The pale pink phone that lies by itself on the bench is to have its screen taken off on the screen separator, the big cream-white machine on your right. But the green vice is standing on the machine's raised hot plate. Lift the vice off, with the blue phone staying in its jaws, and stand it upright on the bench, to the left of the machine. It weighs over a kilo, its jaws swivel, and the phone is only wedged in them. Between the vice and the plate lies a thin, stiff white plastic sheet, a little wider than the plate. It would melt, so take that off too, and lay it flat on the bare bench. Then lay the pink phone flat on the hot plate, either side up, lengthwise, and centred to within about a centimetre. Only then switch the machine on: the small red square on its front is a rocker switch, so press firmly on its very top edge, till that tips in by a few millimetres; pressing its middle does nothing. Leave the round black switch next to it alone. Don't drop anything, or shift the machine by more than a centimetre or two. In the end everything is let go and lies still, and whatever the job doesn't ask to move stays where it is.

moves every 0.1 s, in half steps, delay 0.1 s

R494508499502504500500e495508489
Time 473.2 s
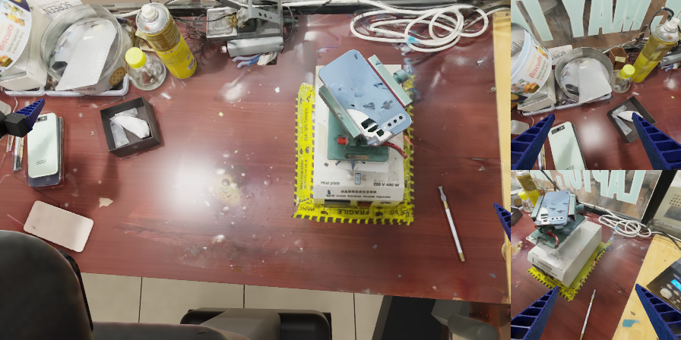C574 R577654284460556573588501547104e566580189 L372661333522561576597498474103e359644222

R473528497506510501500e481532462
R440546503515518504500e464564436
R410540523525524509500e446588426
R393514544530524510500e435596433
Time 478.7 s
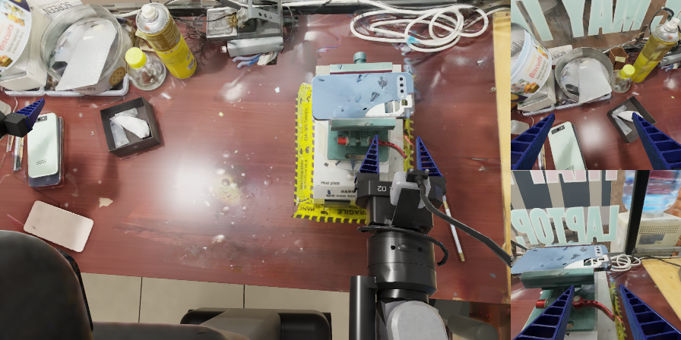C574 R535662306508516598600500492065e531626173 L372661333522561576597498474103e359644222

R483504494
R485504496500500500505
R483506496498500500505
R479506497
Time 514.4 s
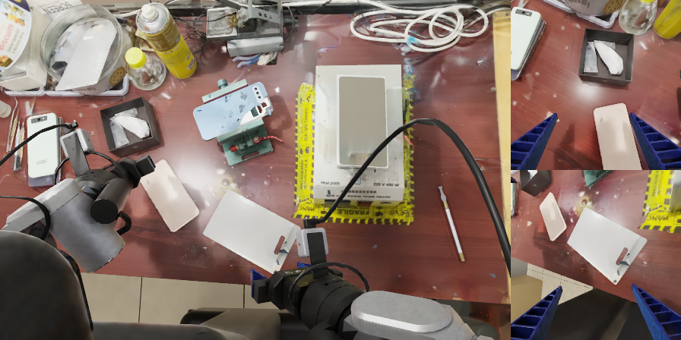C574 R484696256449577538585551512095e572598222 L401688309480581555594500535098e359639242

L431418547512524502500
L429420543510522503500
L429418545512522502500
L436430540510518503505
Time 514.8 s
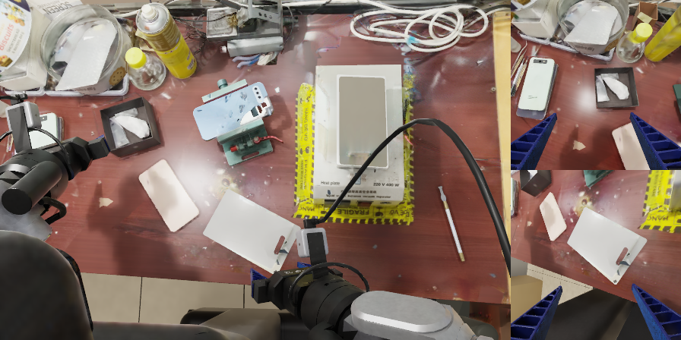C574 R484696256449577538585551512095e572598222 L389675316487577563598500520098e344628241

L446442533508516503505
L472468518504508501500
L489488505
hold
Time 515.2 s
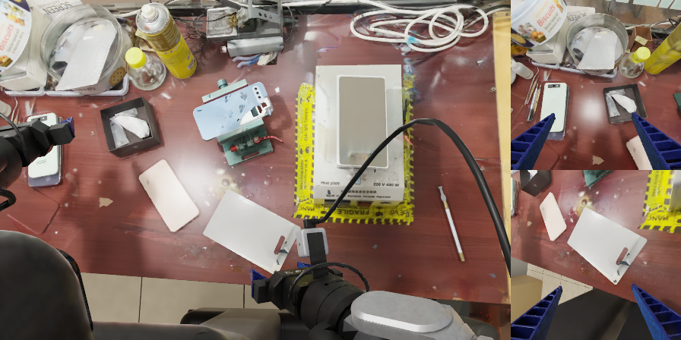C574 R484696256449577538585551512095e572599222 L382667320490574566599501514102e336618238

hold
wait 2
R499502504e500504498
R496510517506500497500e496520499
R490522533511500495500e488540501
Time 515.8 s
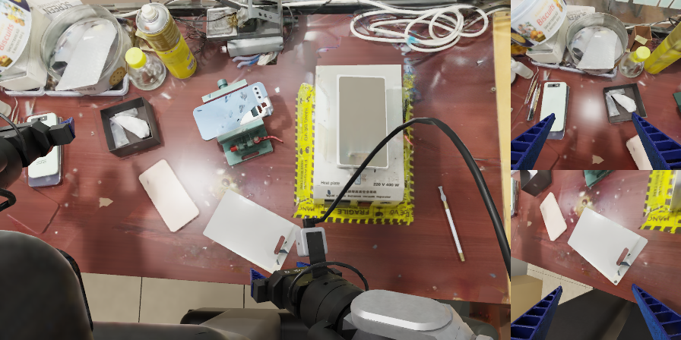C574 R484697259450576540586549514095e571603223 L382667320490574566599501514102e336618238

R482530549515496492500e481560508
R472536564519494488500e471576514
R463540575522496485500e460588521
R449540579522494485500e447594527
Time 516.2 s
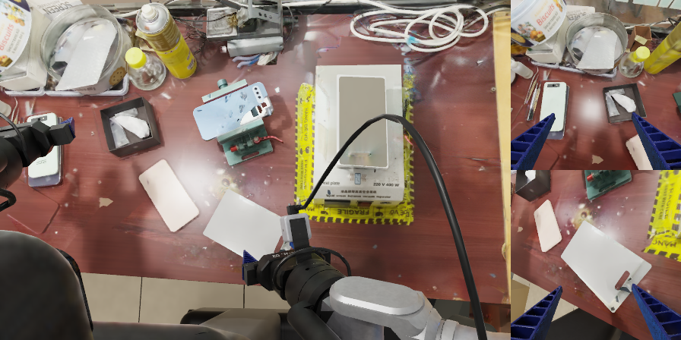C574 R478703270454575548589541522095e565615225 L382667320490574566599501514102e336618238

R437538576520492483500e435594532
R427532574516490482500e422592538
R414526569516488480500e411586543
R407518562514486480500e401578545
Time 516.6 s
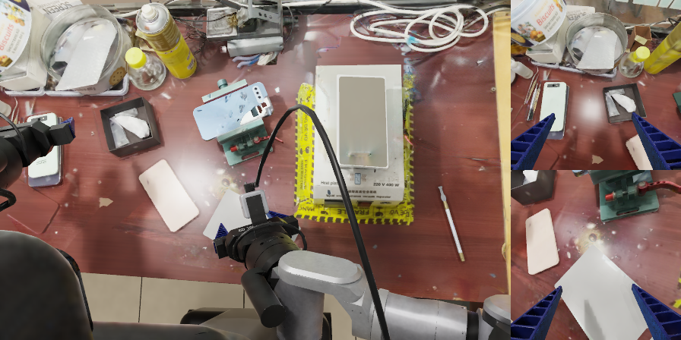C574 R463710284460574554591525533095e550633232 L382667320490574566599501514102e336618238

R399510547510484481500e395566545
R398502537508484481500e393552544
R399492527508482481500e394538539
R405488514504482483500e399528533
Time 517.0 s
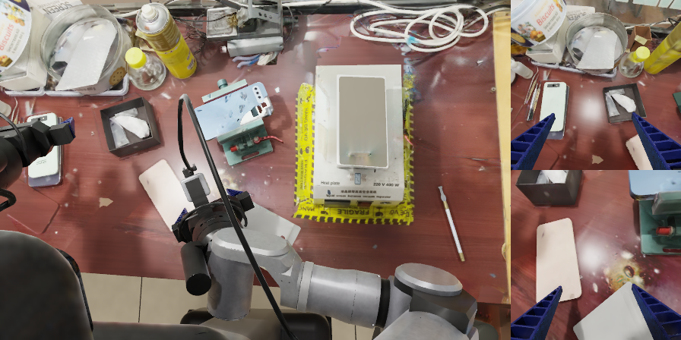C574 R440711292464576554588508548095e528645241 L382667320490574566599501514102e336618238

R416486504502482486500e413518527
R432484502502486488500e426510521
R450486500503490490500e445504515
R472492499501494494500e469502508
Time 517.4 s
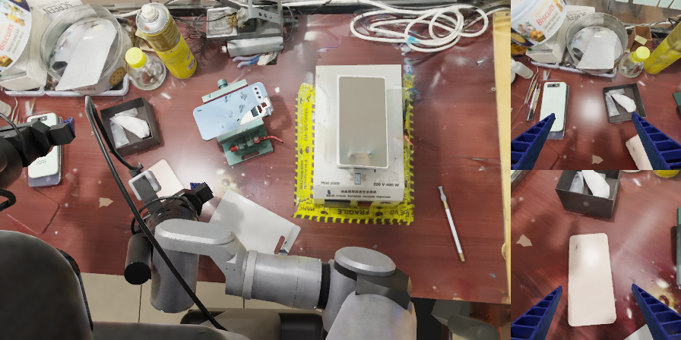C574 R427708292465578552583501555095e515648245 L382667320490574566599501514102e336618238

R490500499e490500503
hold
hold
hold
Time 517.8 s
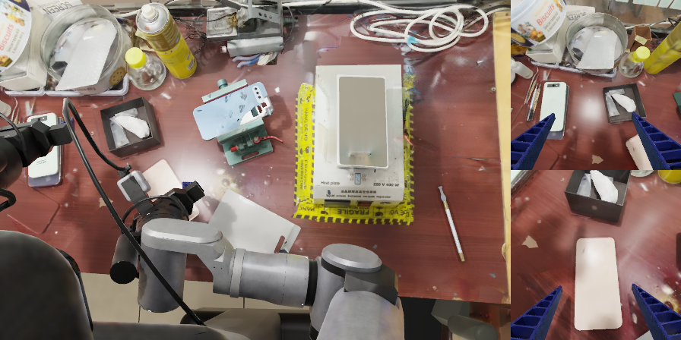C574 R426708292466579551583500556095e512648245 L382667320490574566599501514102e336618238

hold
R500512500
R500524502
R500528502
R499528504
R495528507e494494515
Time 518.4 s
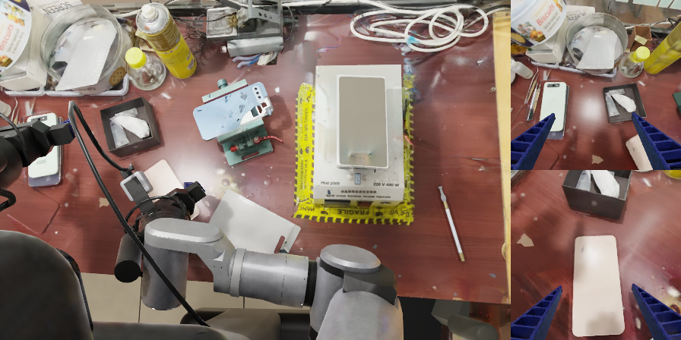C574 R425713293465579551583500556095e511648246 L382667320490574566599501514102e336618238

R495528511e492492519
R494526513
R495520511500498500493
R497512508500498500493
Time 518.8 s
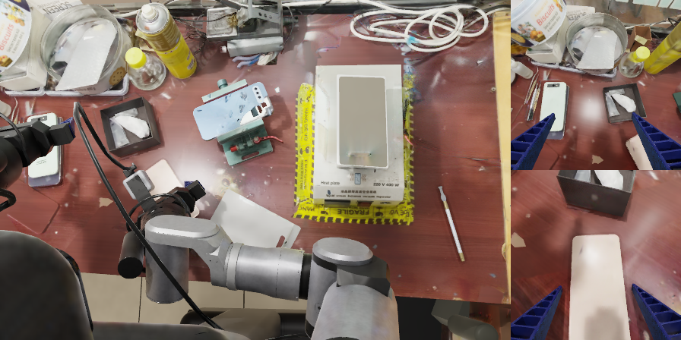C574 R424717295465579551582500557093e510647248 L382667320490574566599501514102e336618238

R499506506500500500460
R500502502500500500460
R500500502500500500460
R500500500500500500460
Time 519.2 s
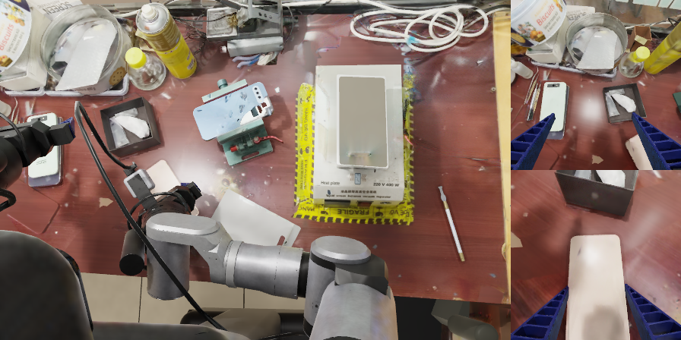C574 R424718295465579551582500557075e509647248 L382667320490574566599501514102e336618238

R500500500500500500460
R500500502500500500460
R500494502
R500490500
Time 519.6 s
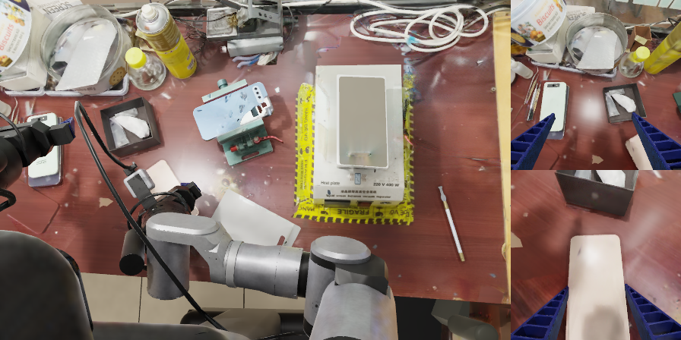C574 R424718295465579551582500557075e510647249 L382667320490574566599501514102e336618238

R511470505
R521454509e530484527
R547436518e555476534
R567424520
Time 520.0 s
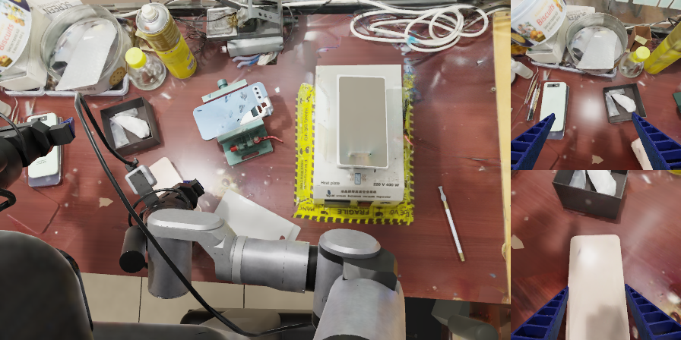C574 R431709297466579550582500557075e518644252 L382667320490574566599501514102e336618238

R580418524
R576412525
R578414527
R578414525
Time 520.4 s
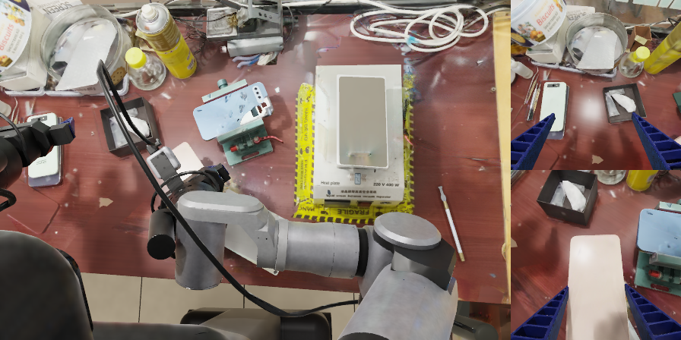C574 R446695300465579550582500557075e532637255 L382667320490574566599501514102e336618238

R580414524
R578412527
R580414528
R580414526
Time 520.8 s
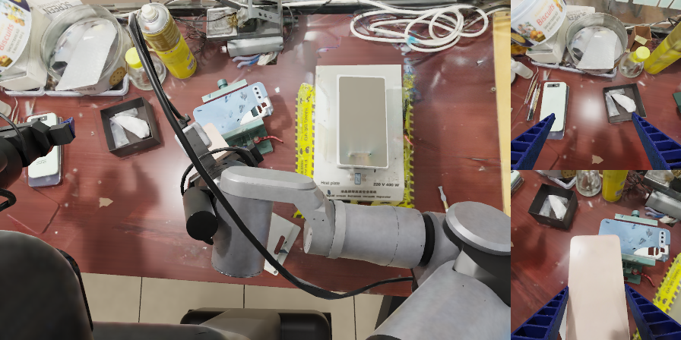C574 R463679304465580550582501557075e548624256 L382667320490574566599501514102e336618238

R569426524
R557436521
R530464512
R509484509
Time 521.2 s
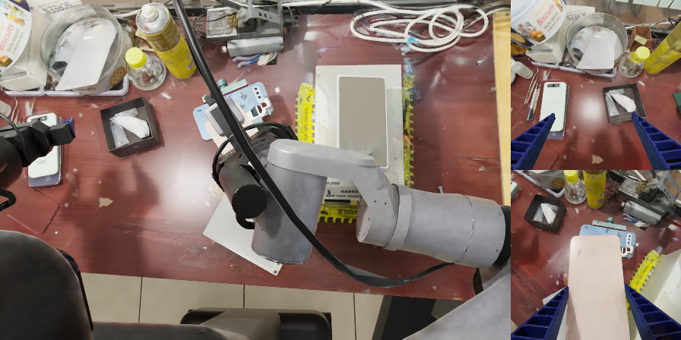C574 R475667308465579551583500556075e558613254 L382667320490574566599501514102e336618238

R498496500
hold
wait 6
R505498507500504500490e500506498
R521498526502512502490e500518484
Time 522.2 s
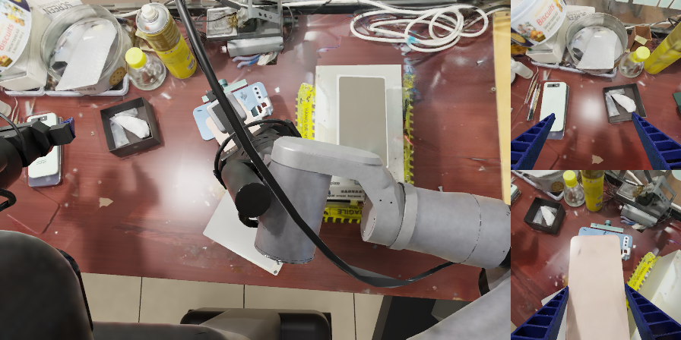C574 R475667308466579551583500556075e559613253 L382667320490574566599501514102e336618238

R546500545503526506490e500534466
R580506557503540506490e502546447
R612512559500548504490e500552432
R645522544498554502490e498550422
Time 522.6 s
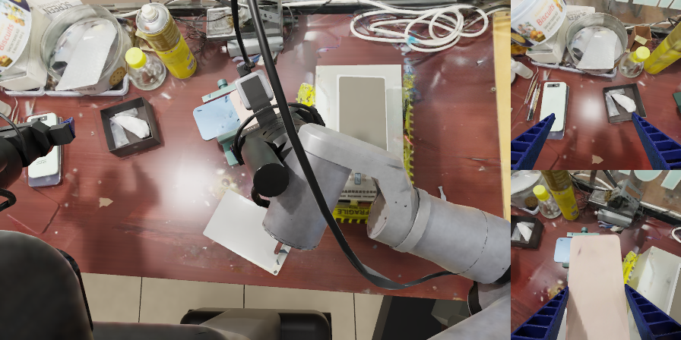C574 R489667319477576560594501535075e558620244 L382667320490574566599501514102e336618238

R664530526496556500490e500542415
R664536504494552499490e496532420
R642532488494544497490e496524434
R591524485494528497490e497514458
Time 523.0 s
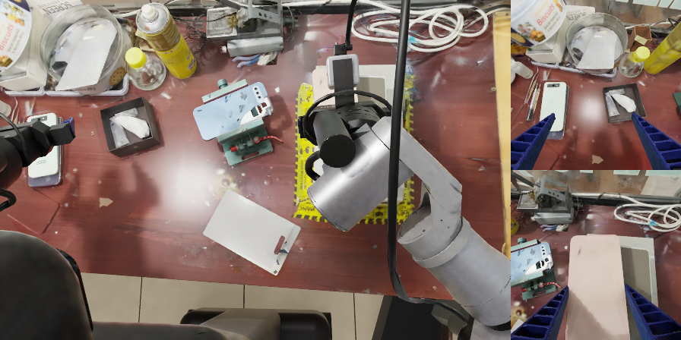C574 R521672322500578563600500499075e558626231 L382667320490574566599501514102e336618238

R535512492498510498490e498506482
R508504497
R500504496
hold
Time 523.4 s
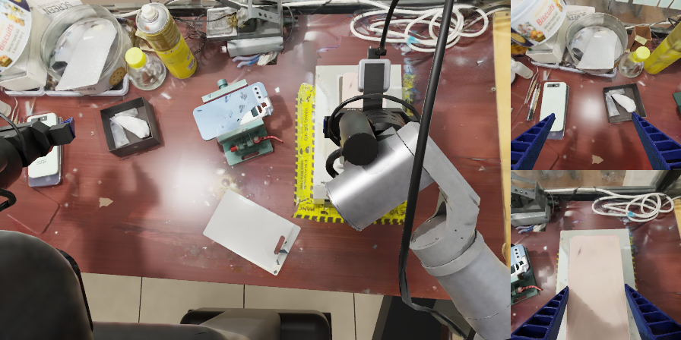C574 R526673321504578562600499495075e558628228 L382667320490574566599501514102e336618238

hold
hold
R500510498
R502518498
R501520496
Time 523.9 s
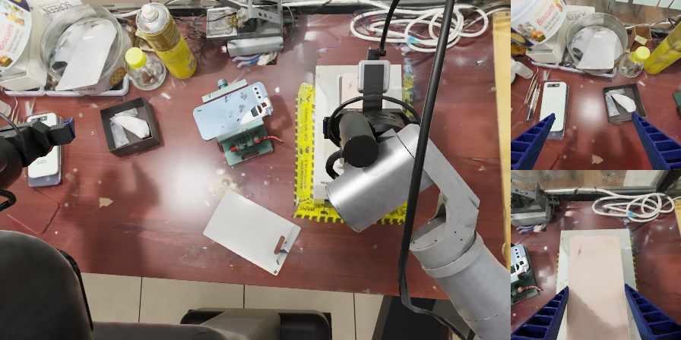C574 R526675321503578562600500495075e557628227 L382667320490574566599501514102e336618238

R502516498
R500510498
R500510498
R500506498498500500514
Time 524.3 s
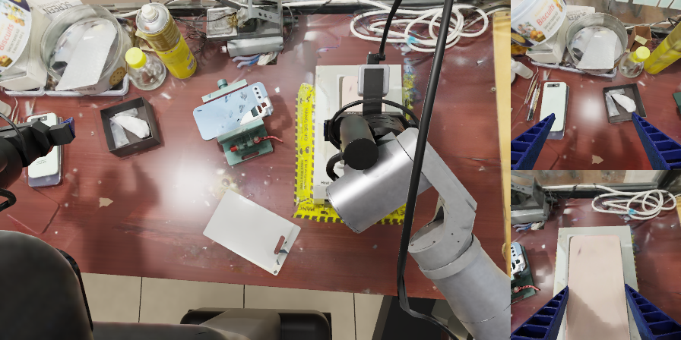C574 R526677321503578562600500495075e557629226 L382667320490574566599501514102e336618238

R502504498498500500514
R500502500500500500513
hold
hold
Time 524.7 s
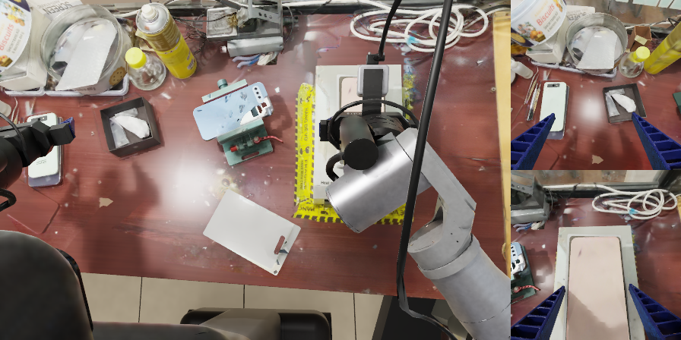C574 R526677321503578562600499495088e557628225 L382667320490574566599501514102e336618238

R500504498
hold
R500488484
R501472472
R501470476512494502483
R500476484527488503483
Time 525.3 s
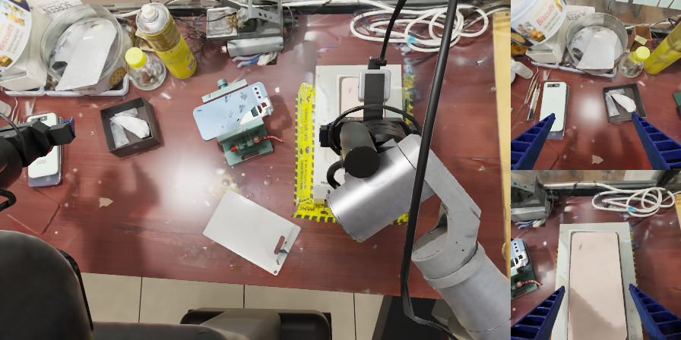C574 R525673317501576565600501497082e558627220 L382667320490574566599501514102e336618238

R504484481531488502472
R502486482531488502480
R502486482531486502471
R502486480531486502480
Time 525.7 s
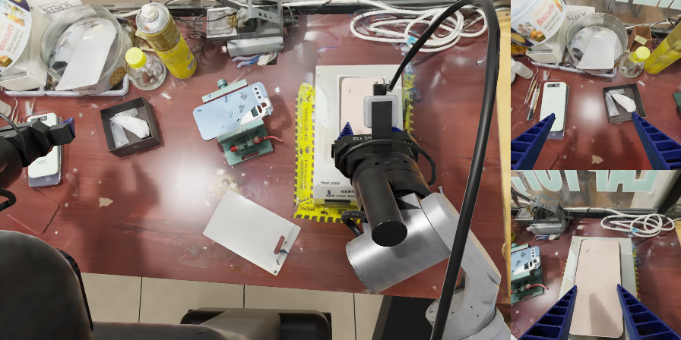C574 R525669315492559580600502508046e557623201 L382667320490574566599501514102e336618238

R504486481531488502472
R504490481529488502481
R506490481529488502471
R506488481531488502480
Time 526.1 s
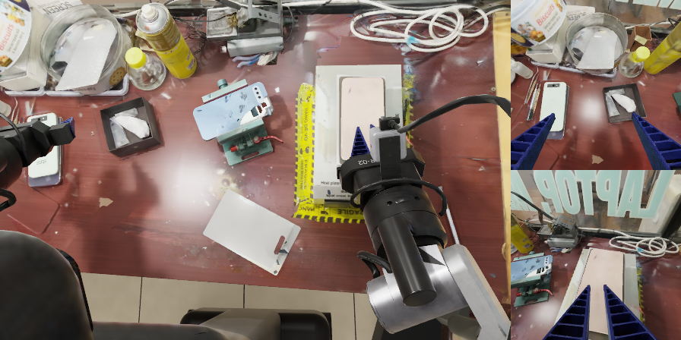C574 R524666312482539590598502519008e554619188 L382667320490574566599501514102e336618238

R506496487516494500492
R505506493
hold
hold
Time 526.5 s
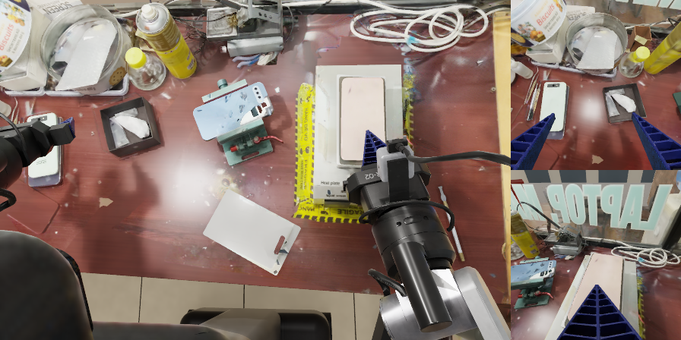C574 R525665310480533592598500522000e550617180 L382667320490574566599501514102e336618238

hold
R504510487e490498487
R516534450500508500500e464494454
R534560403498518502500e429486418
R537570373496522500500e408472405
R539560376496524497500e407468419
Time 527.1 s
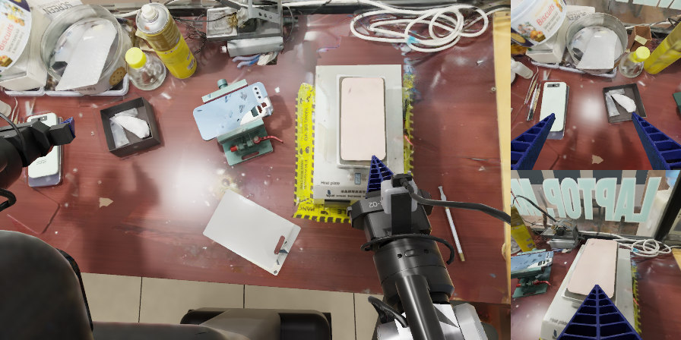C574 R531675291490532594599499511000e540614171 L382667320490574566599501514102e336618238

R525538410498518496500e433474448
R511516458498508498500e471486477
R503504490
hold
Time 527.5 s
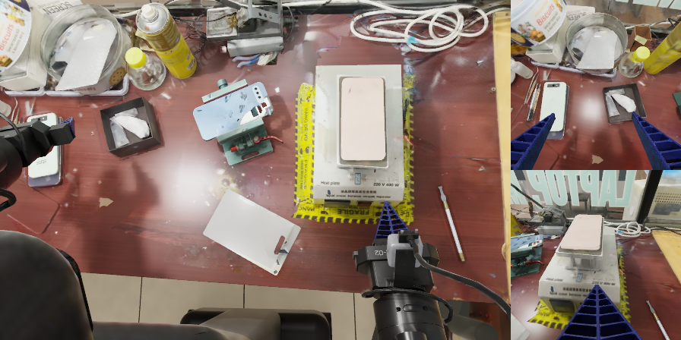C574 R533679283496534594600498505000e532611163 L382667320490574566599500514102e336618238

hold
hold
R504510500e498508502
R506540499502506502500e485528508
R504576498502510502500e468554516
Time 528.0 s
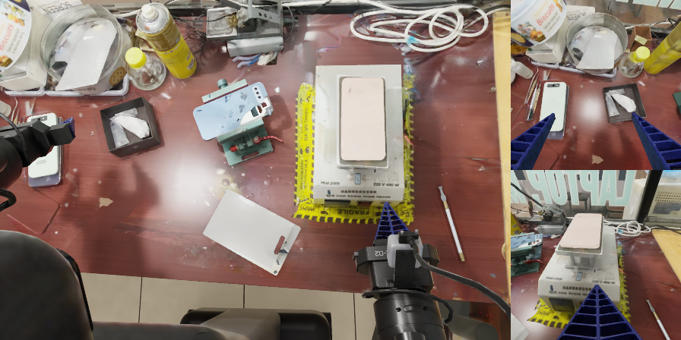C574 R534682283497533594600497504000e530615165 L382667320490574566599500514102e336618238

R487600496500512504500e457568524
R471604498500510502500e455568530
R460592499500508504500e460560531
R466562500499504504500e472538522
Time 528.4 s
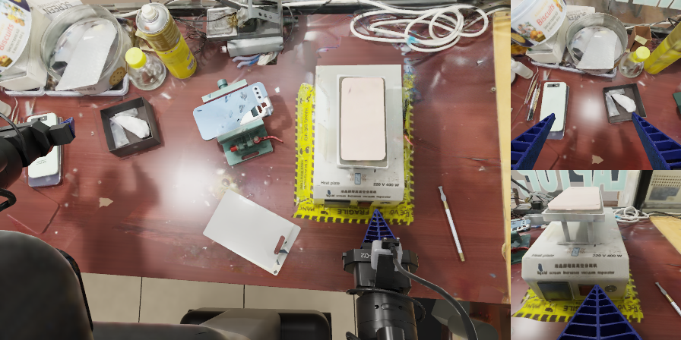C574 R529702282504533594600499496000e523625169 L382667320490574566599500514102e336618238

R484526502e489516509
R496504502
hold
hold
